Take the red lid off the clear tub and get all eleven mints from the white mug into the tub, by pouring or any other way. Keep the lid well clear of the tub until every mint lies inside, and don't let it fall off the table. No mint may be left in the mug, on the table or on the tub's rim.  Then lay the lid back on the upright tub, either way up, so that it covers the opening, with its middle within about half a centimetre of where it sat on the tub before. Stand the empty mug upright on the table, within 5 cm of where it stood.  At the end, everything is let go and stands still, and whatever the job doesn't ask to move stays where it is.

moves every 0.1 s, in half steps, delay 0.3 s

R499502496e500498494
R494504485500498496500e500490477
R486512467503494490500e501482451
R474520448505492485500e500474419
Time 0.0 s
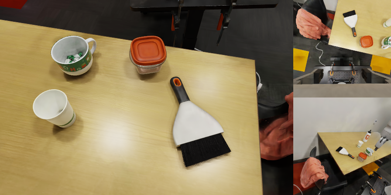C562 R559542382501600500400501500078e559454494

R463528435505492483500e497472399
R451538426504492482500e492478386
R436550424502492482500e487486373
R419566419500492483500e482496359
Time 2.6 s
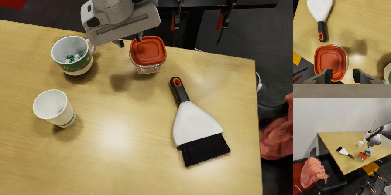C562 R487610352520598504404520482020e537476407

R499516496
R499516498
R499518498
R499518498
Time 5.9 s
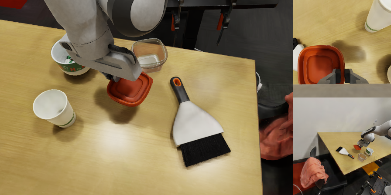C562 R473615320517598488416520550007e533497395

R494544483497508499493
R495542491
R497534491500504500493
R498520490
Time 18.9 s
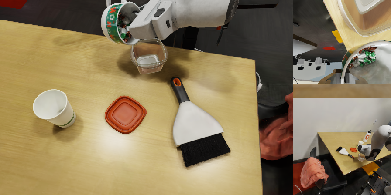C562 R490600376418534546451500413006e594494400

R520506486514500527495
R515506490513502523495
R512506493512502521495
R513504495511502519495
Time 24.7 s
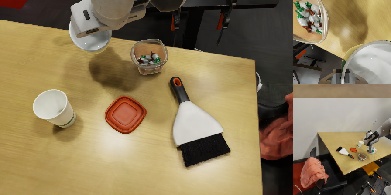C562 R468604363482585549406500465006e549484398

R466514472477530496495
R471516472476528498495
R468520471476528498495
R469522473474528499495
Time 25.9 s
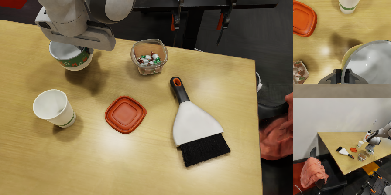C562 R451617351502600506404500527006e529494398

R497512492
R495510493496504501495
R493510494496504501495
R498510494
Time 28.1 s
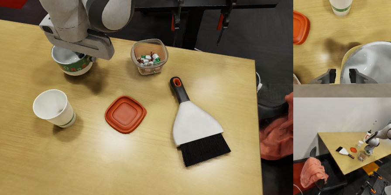C562 R450622349500600499406501534027e527496398

R533472445499512492500
R534492441499514492500
R531504440497514491500
R520502461498508494500
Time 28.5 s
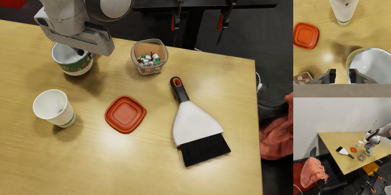C562 R454612342504600497408505539027e529492399

R518500461498508494500
R525502452497512492500
R536504431495514491500
R523504458498508494500
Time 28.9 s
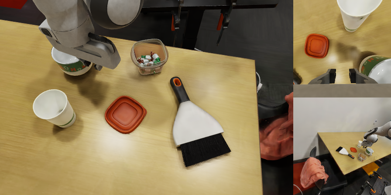C562 R459612333509599495412510546027e531495397

R517514466498508494500
R517520464498510494500
R524522450496508495500
R520520461498508494500
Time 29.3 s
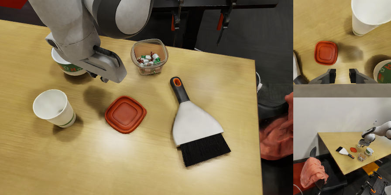C562 R465613323513599491417516553027e531498395

R509508479499504496500
R503512490
R504518492499502498500
R503524490
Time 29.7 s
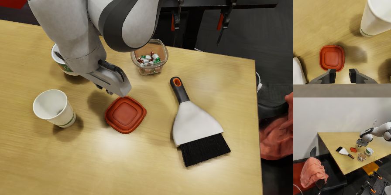C562 R469617316516598488420520557027e531503393

R501520491
R502514493
R504514492
R502516493500502500500
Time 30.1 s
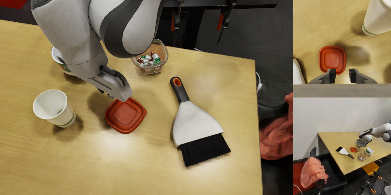C562 R470620314517598488421521558027e530506392

R502514493
R500508496
hold
hold
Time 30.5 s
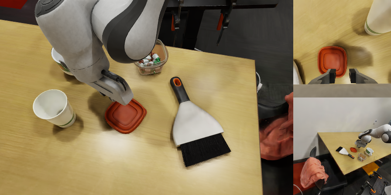C562 R471623313517598488422521558027e530508392

hold
R500512500500502500492
R498524501500502500492
R498536501498502501500
R498536501
R498530501498502501500
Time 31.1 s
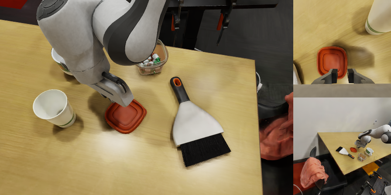C562 R471625313516598488422521559015e530510391

R500520500
R499516498
R499516498
R499516498
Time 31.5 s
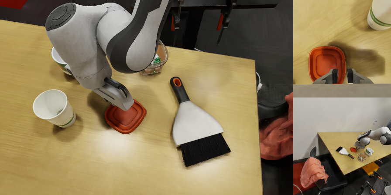C562 R470632314516598486423521560018e529514391

R500516500
R500514500
R499512498
R499506498
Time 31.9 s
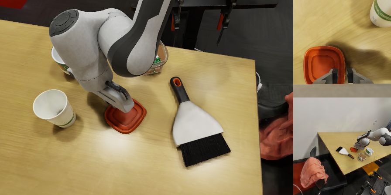C562 R471635314516598486423521560018e528517390

hold
R500498500500500500482
R500498500500500500482
R500498500500500500493
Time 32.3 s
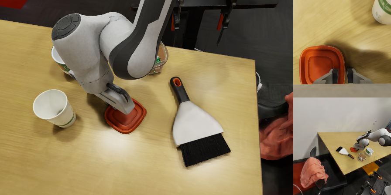C562 R471637313516598486423521560018e528518390

R500500500500500500493
R501500502500500500493
hold
hold
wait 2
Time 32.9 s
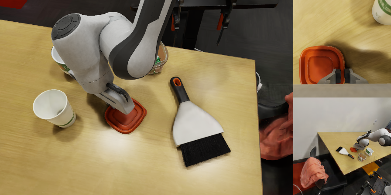C562 R471636314516598486423521560007e528517390

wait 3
R500484500
R500470500
R501442504500498500493
R502428510502496499493
R510416526502486499493
R515414541502478499493
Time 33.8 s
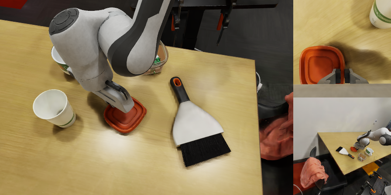C562 R471631313516598485423521560007e529512391

R521434558502472499493
R524454566502468499493
R525480568502466499493
R524490564503466501493
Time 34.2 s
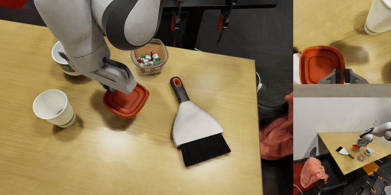C562 R473613320519598488415522548007e532497395

R525496561501466502493
R525498561500466500493
R524498564500468500493
R520498559500470500493
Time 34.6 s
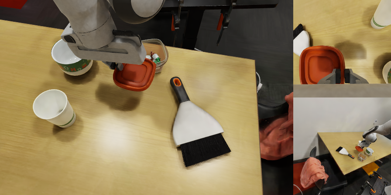C562 R479610334521598494405522524007e534486400

R513500536500480500493
R510500528500484500493
R508500527501482502493
R510500533502484499493
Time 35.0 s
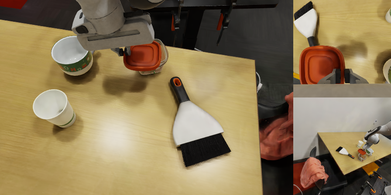C562 R483610345522597499403522504007e536480404

R509500524500488500493
R503500509500494500493
R502502510501494502493
R502504510500492500493
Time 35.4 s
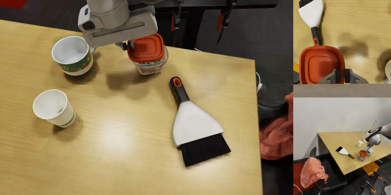C562 R485610350522597501403522493007e536478406

R503506514500494500493
R504506511500494500493
R504506511500494500493
R503504509500494500493
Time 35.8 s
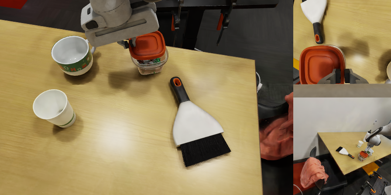C562 R486611353522598502403522488007e536477407

R500502506
hold
hold
hold
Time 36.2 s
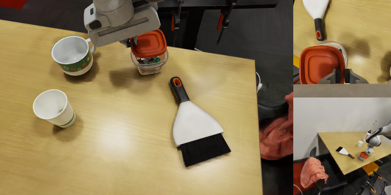C562 R487612355522598503404522485007e536477407

hold
hold
hold
hold
hold
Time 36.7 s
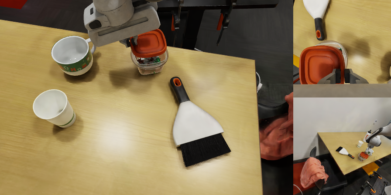C562 R487612355522598503404522484007e536477407

R503504490501498502493
R506508481501494502493
R506510481
R501514491
R497514499
R499516496498498501493
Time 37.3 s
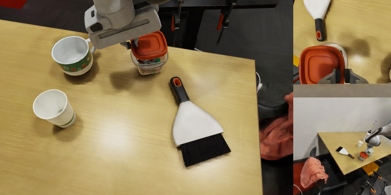C562 R488613352521598504404521482007e536478406

R502518493
R502516495
R501512497
R499506498
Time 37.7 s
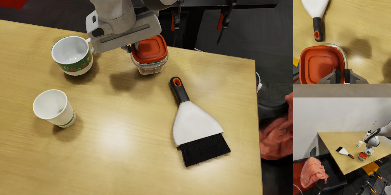C562 R488616351521598504404521481007e536480404

hold
R499502498500498500514
R499502498500498500512
R500502500500500500512
